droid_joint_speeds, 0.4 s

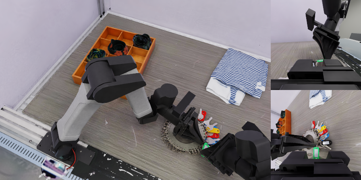R joints 41 46 23 -25 2 57, 157 -130 63, 53 41 -74, -12 -83 -55, 18. L joints -45 125 48 69 60 5, 207 -109 37, -27 -96 -7, -96 27 3, 5. Camera -126 -3 719, 53 22 -82, 40 -92 1

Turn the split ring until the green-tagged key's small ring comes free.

[0.00, 0.00, 0.00, 0.00, 0.01, 0.00, 1.00, 0.00, 0.00, 0.02, -0.05, 0.00, 0.03, 1.00]
